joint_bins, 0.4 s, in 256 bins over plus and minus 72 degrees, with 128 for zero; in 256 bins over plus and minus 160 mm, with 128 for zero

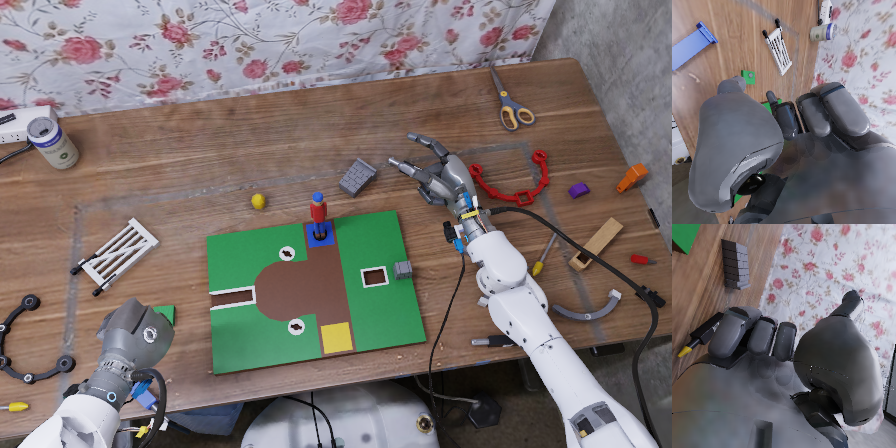R joints -48 -30 -19 -78 32 17 -2, 662 -193 172, 41 91 3, -83 37 41, 95, tips -81 -112 223, -82 -231 223, -24 -140 128, -9 -151 127, 10 -155 115. L joints 120 64 -40 -144 75 -9 -22, 388 320 182, 35 56 -75, 91 -40 11, 38, tips -68 150 209, -69 199 210, -31 151 116, -11 156 108, 6 158 101. Camera 112 38 1037, 45 -8 -89, -17 -98 0

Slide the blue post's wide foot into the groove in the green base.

128 128 128 128 128 128 128 255 128 128 128 128 128 128 128 128 128 128 128 128 128 128 128 142 125 146 143 191 137 163 100 128 128 128 128 128 128 128 128 128 128 128 128 128 128 128
